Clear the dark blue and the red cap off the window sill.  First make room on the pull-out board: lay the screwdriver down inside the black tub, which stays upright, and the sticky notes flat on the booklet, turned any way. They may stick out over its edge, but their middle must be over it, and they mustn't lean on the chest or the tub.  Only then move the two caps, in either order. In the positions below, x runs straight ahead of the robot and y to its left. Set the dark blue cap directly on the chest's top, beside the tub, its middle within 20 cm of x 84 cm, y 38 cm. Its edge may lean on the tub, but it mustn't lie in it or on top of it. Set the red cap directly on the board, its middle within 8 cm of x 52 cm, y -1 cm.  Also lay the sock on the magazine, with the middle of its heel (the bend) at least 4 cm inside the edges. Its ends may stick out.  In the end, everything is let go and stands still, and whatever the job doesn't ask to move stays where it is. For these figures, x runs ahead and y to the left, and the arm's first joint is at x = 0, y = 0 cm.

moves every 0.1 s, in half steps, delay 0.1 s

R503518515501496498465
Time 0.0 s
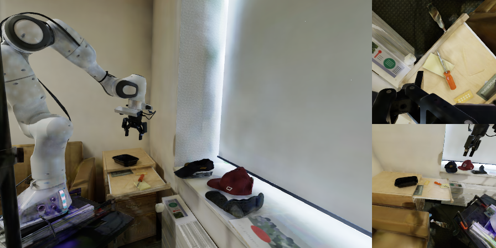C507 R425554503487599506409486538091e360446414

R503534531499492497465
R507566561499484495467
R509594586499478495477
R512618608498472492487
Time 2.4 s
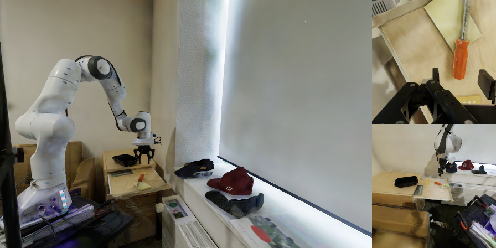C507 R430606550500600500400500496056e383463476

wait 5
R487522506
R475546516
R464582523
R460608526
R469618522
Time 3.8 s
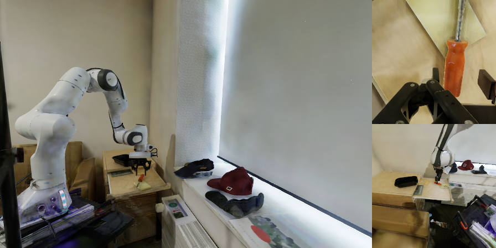C507 R423629553499600500400499494056e386476488

R502528508
R501514507
R500506504
R500502504
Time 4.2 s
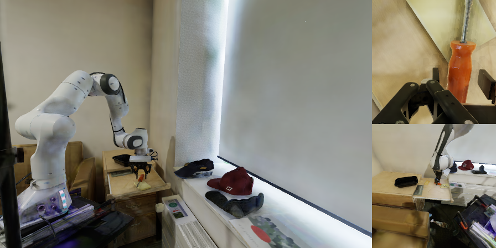C507 R424634554500600500400500495056e387480491

hold
R499500502500504500460
R497500501500504500460
R498500499500502500460
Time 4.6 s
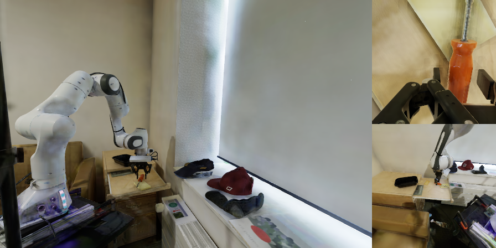C507 R424634555500600501400500496049e387480491

R498502499500502500460
R501502498500500500466
R501502498498500499471
R499502497498500499472
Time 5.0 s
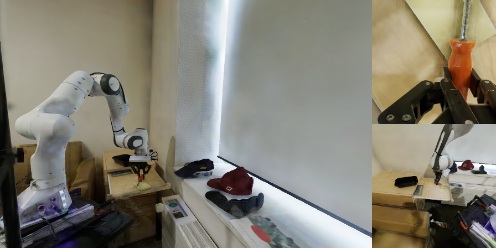C507 R424634555499600501400500497028e387480491

R499502497498500499472
R498474499
R497448501
R481416529
R466388552
R438382589498494499490
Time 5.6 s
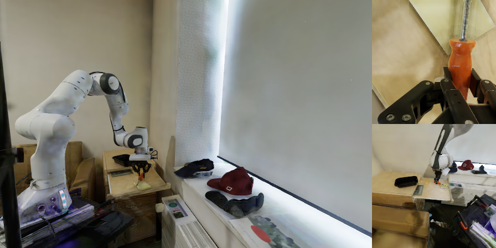C507 R423631558500600502400500498028e385479490

R420388613497492498490
R408406629498490496490
R407424636497488494490
R409440639498484492490
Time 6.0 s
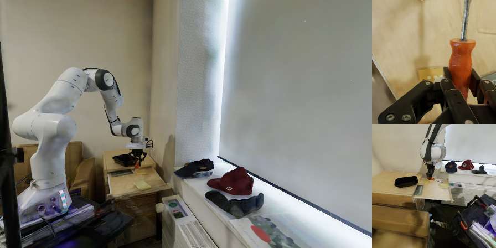C507 R410616576499600504400499494028e378475490

R413454641499480490490
R414468647502474488490
R412478650503472486490
R407488652504466484490
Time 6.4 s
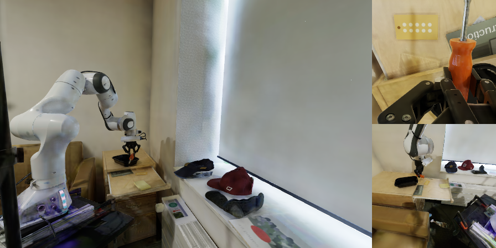C507 R394608597502600508401503484028e371480495

R403494654504464484490
R406500649507462483490
R412506643507460483490
R432508615506464485490
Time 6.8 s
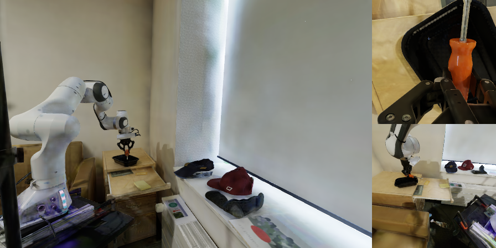C507 R378607618506599514406510468028e364491502

R451508594503470486490
R477502561501478489490
R495496536500486491490
R505492519497490494490
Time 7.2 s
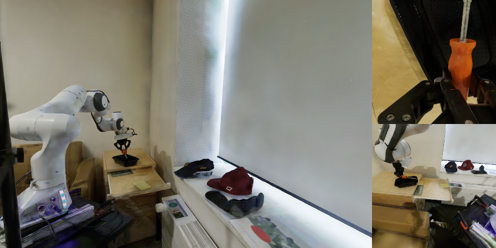C507 R369609631508598518411515458028e361503507

R507488508497492494490
R507486504496494495490
R506486501496494495490
R507490499496494495490
